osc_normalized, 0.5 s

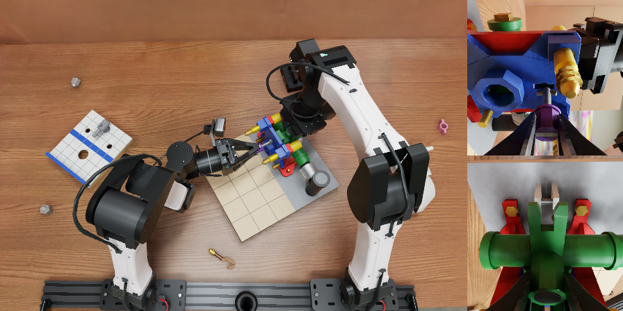R 374 -109 136, -12 18 -98, -88 -48 1, 26. L 326 -17 142, 28 -96 1, -4 0 100, 18. Camera 25 33 888, 36 0 -93, 0 -100 0

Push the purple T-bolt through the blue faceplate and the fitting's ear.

[0.000, 0.000, 0.000, 0.000, 0.000, 0.000, 1.00, 0.001, -0.002, -0.004, 0.000, 0.000, 0.000, 1.00]
